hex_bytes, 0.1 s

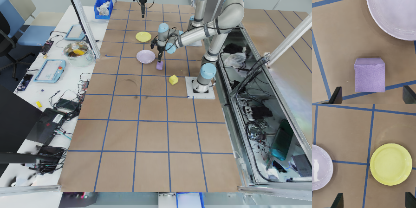R -94 699 1375, -5 100 2, -10 -3 99, 88. L 84 902 1013, 0 100 0, 21 0 98, 87. Camera 1013, 4 87 50, 100 -5 0

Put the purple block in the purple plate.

8008008008008008000007FF800826800800800001
